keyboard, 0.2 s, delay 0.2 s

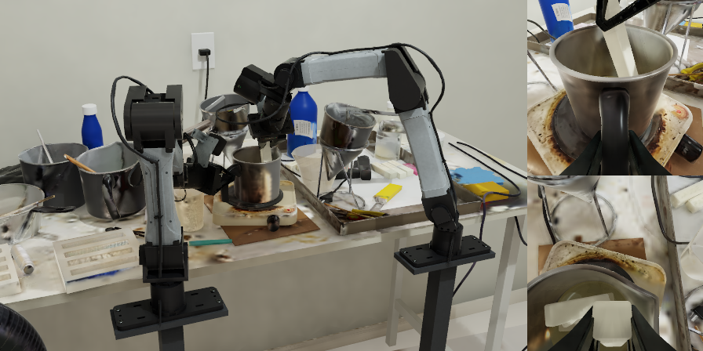R 3 497 1399, -16 79 59, 96 -2 29, 23. L -87 545 1306, 68 29 67, 71 -2 -71, 18. Camera 675, 0 38 92, 100 0 0

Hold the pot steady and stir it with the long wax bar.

R> a4 s3 i1 q8 x23 L> x18
